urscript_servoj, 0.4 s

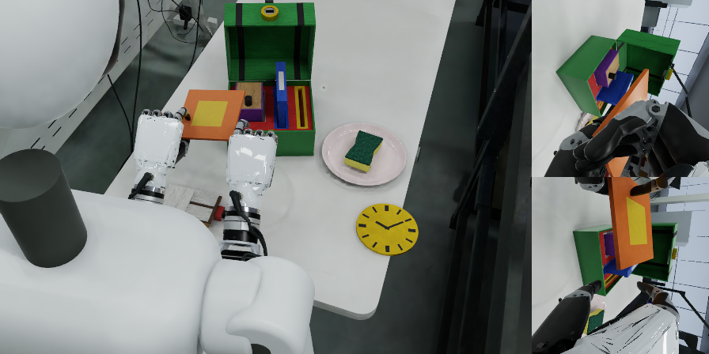R joints 3 -5 31 -117 101 29 -8, 427 -84 195, 90 13 -41, 41 5 91, 46, tips 10 96 191, 9 169 202, -6 116 148, -24 121 145, -43 126 152. L joints -7 0 -40 -102 -96 41 19, 456 35 185, 88 -36 -31, 35 5 94, 8, tips 36 113 186, 39 155 194, 43 120 148, 60 122 142, 74 130 132. Camera -249 -266 938, 62 13 -77, 21 -98 0
servoj([0.0459, -0.0848, 0.5470, -2.0402, 1.7694, 0.4976, -0.1434]) # right
rq_move(131) # right
set_thumb([0.010, 0.096, 0.191]) # right
set_index([0.009, 0.169, 0.202]) # right
set_middle([-0.006, 0.116, 0.148]) # right
set_ring([-0.024, 0.121, 0.145]) # right
set_little([-0.043, 0.126, 0.152]) # right
servoj([-0.1151, 0.0003, -0.6988, -1.7781, -1.6791, 0.7164, 0.3241]) # left
rq_move(234) # left
set_thumb([0.036, 0.113, 0.186]) # left
set_index([0.039, 0.155, 0.194]) # left
set_middle([0.043, 0.120, 0.148]) # left
set_ring([0.060, 0.122, 0.142]) # left
set_little([0.074, 0.130, 0.132]) # left

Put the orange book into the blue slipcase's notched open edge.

servoj([0.0339, -0.0989, 0.5645, -2.0338, 1.7668, 0.5190, -0.1443]) # right
rq_move(142) # right
set_thumb([0.010, 0.095, 0.191]) # right
servoj([-0.1244, 0.0093, -0.7118, -1.7810, -1.6812, 0.7274, 0.3214]) # left
rq_move(255) # left
set_thumb([0.036, 0.112, 0.187]) # left
